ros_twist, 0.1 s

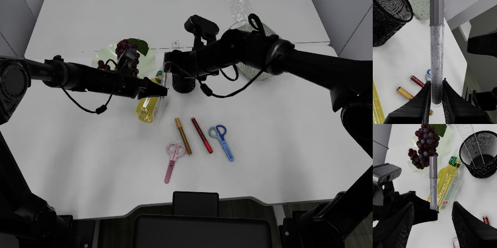R 359 14 212, 43 56 -70, 21 -82 -53, 50. L 344 59 143, 13 -90 -41, -47 -42 78, 14. Camera -114 -1 697, 54 -1 -84, -1 -100 1

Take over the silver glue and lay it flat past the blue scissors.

right_twist: {linear: {x: 0.025, y: 0.031, z: -0.032}, angular: {x: 0.00, y: 0.00, z: 0.00}}
right_gripper: {position: 0.038}
left_twist: {linear: {x: 0.000, y: 0.000, z: 0.000}, angular: {x: 0.00, y: 0.00, z: 0.00}}
left_gripper: {position: 0.000}
